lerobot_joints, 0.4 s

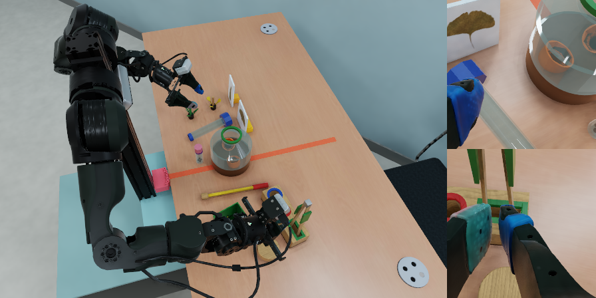R joints -9 55 -1 85 49 14 -14, 342 -319 191, 84 15 -52, 21 -98 4, 3. L joints 38 -31 -7 121 -31 -18 22, 231 140 191, 74 -46 -50, -47 -88 10, 62. Camera 122 -561 922, 15 55 -82, 96 -27 0
{"right_j1.pos": -9.0, "right_j2.pos": 54.6, "right_j3.pos": -1.5, "right_j4.pos": 84.6, "right_j5.pos": 49.3, "right_j6.pos": 14.5, "right_j7.pos": -14.4, "right_grip.pos": 3, "left_j1.pos": 38.5, "left_j2.pos": -31.1, "left_j3.pos": -7.1, "left_j4.pos": 120.5, "left_j5.pos": -31.1, "left_j6.pos": -18.5, "left_j7.pos": 21.8, "left_grip.pos": 67}

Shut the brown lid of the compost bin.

{"right_j1.pos": -31.4, "right_j2.pos": 65.6, "right_j3.pos": 14.6, "right_j4.pos": 92.1, "right_j5.pos": 57.9, "right_j6.pos": 20.3, "right_j7.pos": -20.9, "right_grip.pos": 0, "left_j1.pos": 27.2, "left_j2.pos": -30.3, "left_j3.pos": -3.1, "left_j4.pos": 118.6, "left_j5.pos": -37.2, "left_j6.pos": -9.4, "left_j7.pos": 39.6, "left_grip.pos": 67}
